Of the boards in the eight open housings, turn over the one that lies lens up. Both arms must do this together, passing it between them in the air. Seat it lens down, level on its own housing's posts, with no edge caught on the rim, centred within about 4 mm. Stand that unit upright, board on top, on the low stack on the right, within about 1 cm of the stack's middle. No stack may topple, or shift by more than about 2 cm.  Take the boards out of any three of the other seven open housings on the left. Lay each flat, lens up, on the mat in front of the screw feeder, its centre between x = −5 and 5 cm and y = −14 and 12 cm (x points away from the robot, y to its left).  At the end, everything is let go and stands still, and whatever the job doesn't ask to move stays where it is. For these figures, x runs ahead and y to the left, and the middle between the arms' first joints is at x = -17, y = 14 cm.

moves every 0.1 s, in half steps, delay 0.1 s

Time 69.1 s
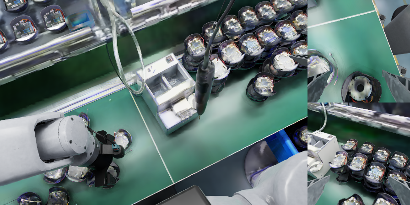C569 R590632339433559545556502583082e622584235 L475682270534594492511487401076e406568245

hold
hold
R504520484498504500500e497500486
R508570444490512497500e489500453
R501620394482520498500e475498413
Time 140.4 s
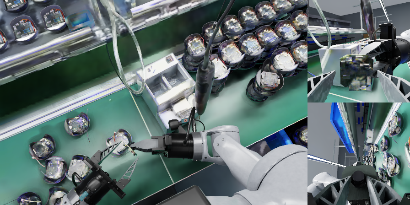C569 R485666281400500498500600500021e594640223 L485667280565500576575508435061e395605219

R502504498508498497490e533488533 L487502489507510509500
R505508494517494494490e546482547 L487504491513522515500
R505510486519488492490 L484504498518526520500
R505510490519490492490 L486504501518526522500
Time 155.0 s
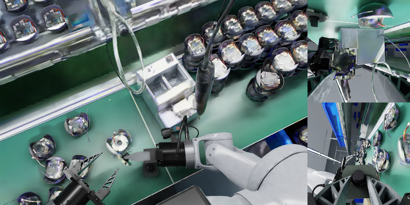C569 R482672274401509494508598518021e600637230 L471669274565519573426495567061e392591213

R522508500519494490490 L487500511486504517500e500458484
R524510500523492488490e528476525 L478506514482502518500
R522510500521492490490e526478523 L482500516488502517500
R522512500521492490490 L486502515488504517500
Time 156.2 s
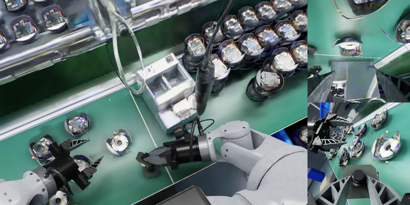C569 R495680275407534490521576562021e611626239 L461675283553564555432493573061e398565223

R514508499513494493490 L488504515491504511500
R514508499513496493490 L490504517491504511500
R518510502519494492490 L484510518486502515500
R520512500519494490490 L483508524486504517500
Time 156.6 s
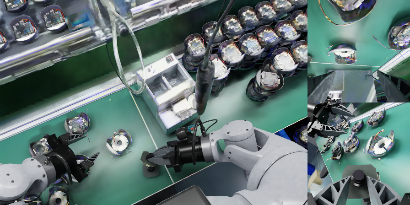C569 R498683275409541491523565573021e614623240 L457677287547575547434494575061e401560229

R514510499513496493490 L488506517491504513500
R512508499513496493490 L488506517491504513500
R516510502517494492490 L484510518486502515500
R518512500519492490490 L483508524486504517500
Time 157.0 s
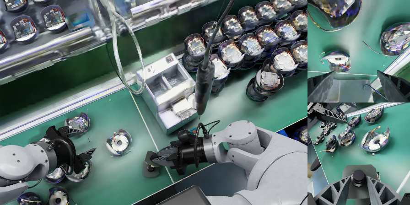C569 R501685276412546493524557579021e615620241 L455678290541582541435494576061e405557234

R514510499515494493490 L488506519491504513500e529482533
R512508499515496493490 L488506519491504511500e529484535
R516510500519496492490 L484510518486504515500
R516512500519494490490 L481510524486504517500
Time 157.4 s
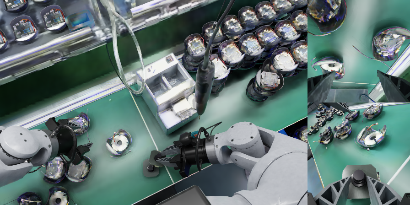C569 R504687276415552496523545586021e617617242 L451680294534588532437495578061e410554240

R512510499513494493490 L488506519491502513500
R512506499513494493490 L488508515491502513500
R514510501517494492490 L488510515489504513500
R512510499517494494490 L488508519489504513500
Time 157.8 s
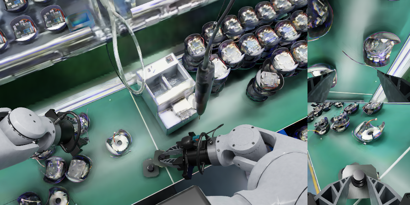C569 R507689276418557499522533592021e618614242 L448681297525594525439495579061e415552246

R512508499515496493490 L488508517489502513500
R508504499509498495490 L493506511493502507500
R506504499506498497490 L493506509493502505500
R508506501511496495490 L491508507491502509500
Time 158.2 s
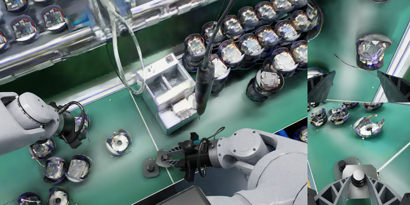C569 R509691276420561502521524595021e619612243 L446682300519597518440497580061e419552251

R508506499511496495490 L491506511491502509500
R506506499508496497490 L495506512493502507500
R506506499508498497490 L493506509493502507500
R506506499509498495490 L495506508493502507500
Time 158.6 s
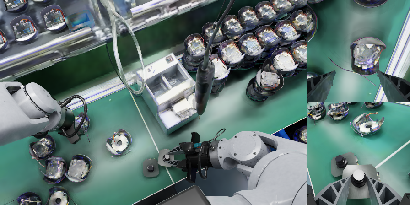C569 R510692277422563505519516597021e619611243 L444683302513598513441498581061e423553254

R504504496506498497490 L493504507495502508500
R504504498506498497490 L495504506495502506500
R506504499506498497490 L495504506493500505500
R504504496504496496490 L495506506493500505500
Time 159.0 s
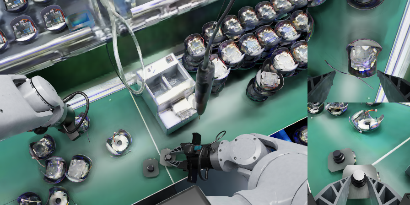C569 R511694277424565508519510598021e619610243 L443684303509599509442498581061e425553257

R504504498504496498490 L497506506495502506500
R504506500506498499490 L495504506495502506500
R506506501506498497490 L495504506493502505500
R506506497506498497490 L495504506493502505500
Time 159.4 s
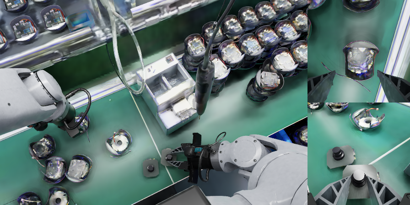C569 R512695277425565509517506598021e619610243 L441684304505600505442499582061e428554259

R506506499506498497490 L495506506495502506500
R506506497504498496490 L495504506495500506500
R504506498504498496490 L496504504495500506500e523502514
R502502498 L500504504e519500512
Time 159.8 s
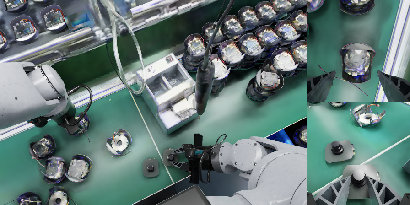C569 R514696277426567511515501599021e620609243 L440685306501600501442500582061e430555261

L496502500
hold
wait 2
L498514498
L500526498498502500500
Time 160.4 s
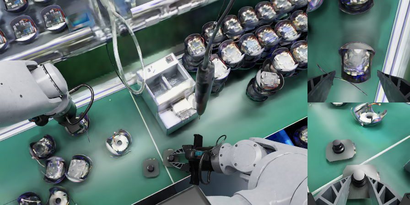C569 R514696277427567511515500599021e620609243 L440686306500600501443500582062e432555263

L500532496498504500500
L498532498
L498532498500502502500
L500532498500504502500
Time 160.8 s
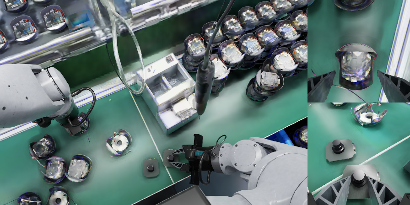C569 R514696277427567511515500599021e620609243 L440691306500600500444500583062e432559265

L500524496
R500500500500500500514 L498512498498500500475
R500500500500500500513 L498504500500500500475
R500500500500500500510 L500502500500500500485
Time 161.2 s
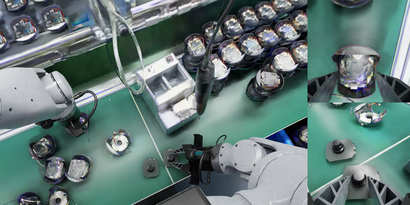C569 R514696277427567511515500599028e620609243 L440695306500600500445500584049e432562266

L500502498500500500492
L500502498500500500492
L500502498500500500492
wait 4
R500486500 L500474498
R500472500 L500448498
R492466499487504507500 L513448495509498489490e491450469
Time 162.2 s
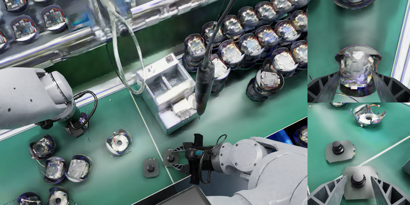C569 R514694277427567511515500599033e620608243 L440692305500600499445500584046e432560265

R486468499473508513500 L531462489521494476490e470458459
R483470504468510515500 L533470475521492472490
R483470508468510515500 L533470475521492472490
R483470510470510515500 L532470477523492472490
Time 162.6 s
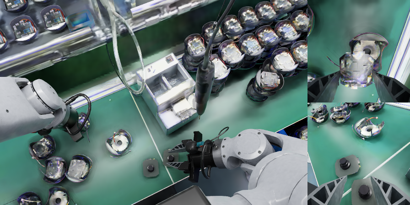C569 R510687276420561501520524595033e620608243 L448684302518597515442498582046e425553256

R483470510470512515500 L534470477523492472490
R483470510468512515500 L534470477523492472490
R483470508468510515500 L534472477521492472490
R483470510470510515500 L535472475521492472490
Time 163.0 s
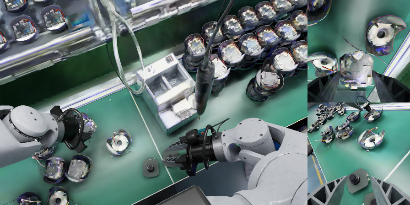C569 R507680277414551494523548585033e619611243 L455678298536588532438497578046e415552246

R483470510470510515500 L534472477523492472490
R483470508468510515500 L535472475521492470490e467514465
R483470508468512515500 L535472475521492470490e469520469
R481470506468512515500 L533476475521492472490
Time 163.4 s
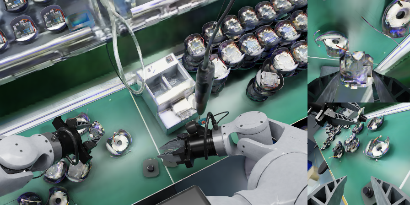C569 R504674278409541490523566571033e618614242 L462672295549574546434497575046e409554239

R481470506468510517500 L535476473521492472490
R481470506468510517500 L535476473521492472490
R481472508468510515500 L535474475519492472490
R481470506468510515500 L535476475519492470490
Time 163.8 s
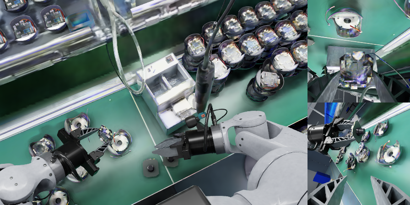C569 R500668279405529489519583552033e616618240 L469666290559554559431498572046e402562233

R481470506468512515500 L535476475521492470490
R481470506468512517500 L533478475519492470490
R481470506468512517500 L534474477521494470490
R481470506466510515500 L534474479521492472490
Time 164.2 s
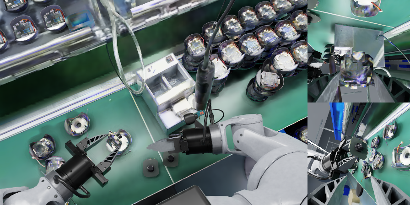C569 R496662280402515491512595530033e613622237 L476661286566531568428501569046e396575228

R481468504466510515500 L532476479521492472490
R481468506468510517500 L532474479521492470490e487592450
R481468504468510517500 L532476479519492470490e493594451
R488482503481508510500 L515488489510492483490
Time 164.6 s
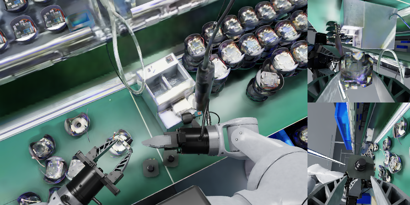C569 R493655281400503496503600505033e611625234 L484654281567505574426505567046e393590221

R496494502496502504500e502498502 L502500496503496494490
Re505496509
hold
hold
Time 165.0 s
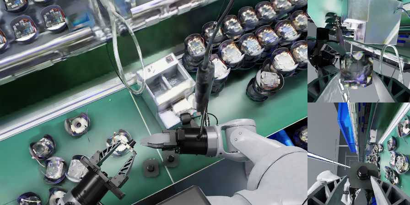C569 R492654281400500497500600501033e610626233 L485654280565500576425507565046e393596218

hold
hold
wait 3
R486504499e494510501
R460510494e481528506
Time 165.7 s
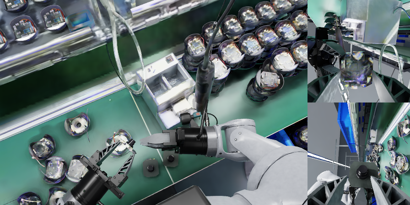C569 R492654281400500497500600500033e610627234 L485654280565500576424507565046e393596218

R452510493e477534510
R472502497e485520507
R492500501
hold
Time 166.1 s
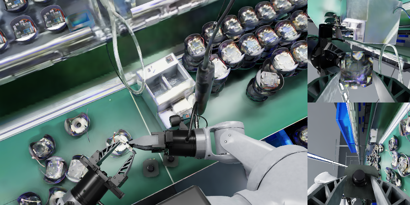C569 R485655280400499497499600500033e607631235 L485654280565500576424507565046e393596218

hold
hold
R500502498500500498476
R500502498500500498476
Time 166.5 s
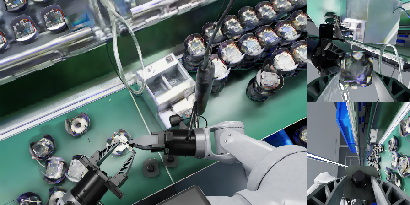C569 R485655281400500498500600500028e607631235 L485654280565500576424507565046e393596218

R500500500500500500487
R500500500500500500489
R500500500500500500489
R500500500500500500489
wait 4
L502500500500500500517
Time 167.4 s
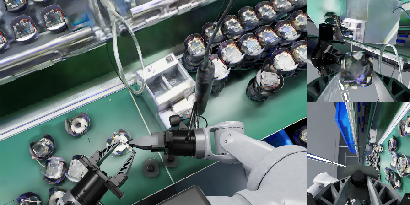C569 R485655281400500498500600500021e607631235 L485654280565500576424507565046e393596218

L502500500500500500517
L502500500500500500512
hold
hold
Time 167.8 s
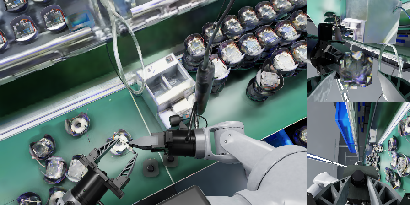C569 R485655280400500498500600500021e607631235 L485654280565500576424507565061e393596217

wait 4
L491500491
L484500482
L465486486
L454468493e491454427
L448458501e495450409
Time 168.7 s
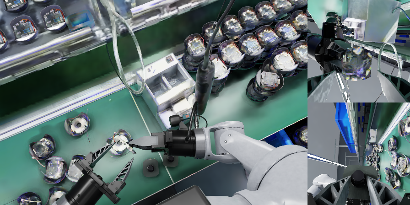C569 R485655280400500498500600500021e607631235 L481651277567500575426508566061e392592211

L445456505
L465472505
L483488504e503492472
L496498500e502500484
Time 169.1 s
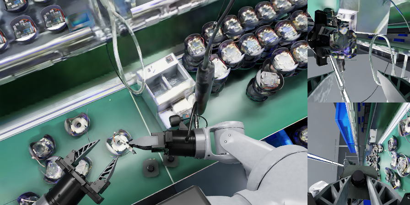C569 R485655280400500498500600500021e607631235 L474645277566500576425507565061e392586200

hold
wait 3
R500502500e500500498
R504510500506502497490e500498496
R510522505513504489490e503494492
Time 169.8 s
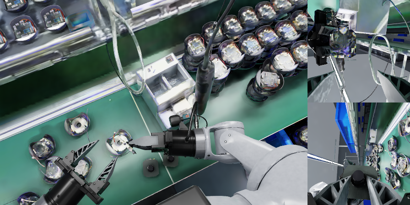C569 R485656280400501498501600501021e607631235 L474645277565500576424507565061e392586198

R515532508518504486490e505490488
R519538508524506482490e505488486
R525544511528506481490e508484483
R533546509530506477490e508480481
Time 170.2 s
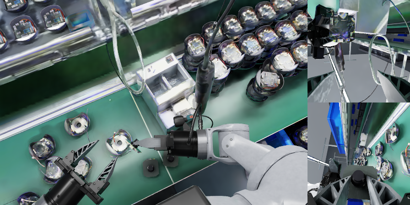C569 R488663282401512502512598516021e608629232 L474645277565500576424507565061e392586198

R539550512535504473490e508478477
R543552510539502472490e508476477
R549550513541502472490e508474477
R553548509543498470490e509470475
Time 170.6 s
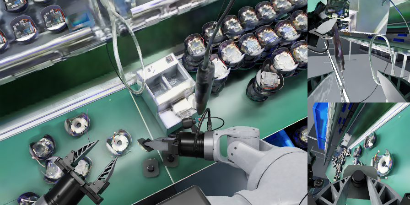C569 R497674285405529510531585542021e609625228 L474645277565500576424507565061e392586198

R558544508543494470490e508470477
R558540506543492470490e508468477
R560538502543488468490e508466477
R559532498541486470490e508466479
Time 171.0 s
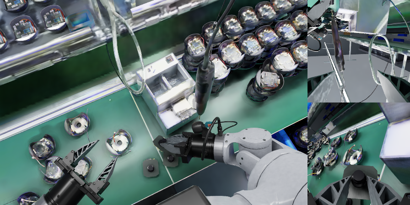C569 R508683287413545518544558568021e611619224 L474645277565500576424507565061e392586198

R557530496539484472490e508466481
R555528492535480471490e506468482
R553524489533480473490e506470484
R547518491528480477490e504472484
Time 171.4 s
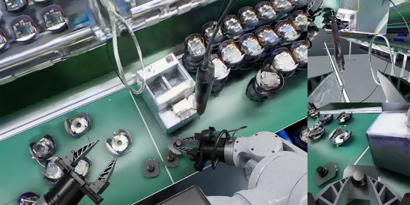C569 R520690286421557522543526586021e612613220 L474645277565500576424507565061e392586198

R544518486524480478490e503474488
R537514490520482480490e503478490
R529510489516486484490e503482492
R521506492511488489490e503486494
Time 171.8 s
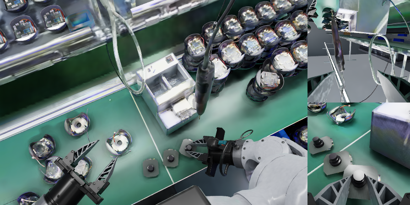C569 R528693284428566522532503595021e613608218 L474645277565500576424507565061e392586198

R513504495507494495490e500492496
R506502499e500496498
hold
hold
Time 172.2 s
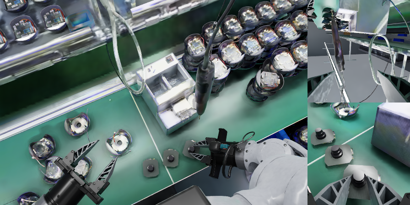C569 R530694283429567522529500596021e613607217 L474645277565500576424507565061e392586198

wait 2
R502510500
R500520500
R498514500
R498504500
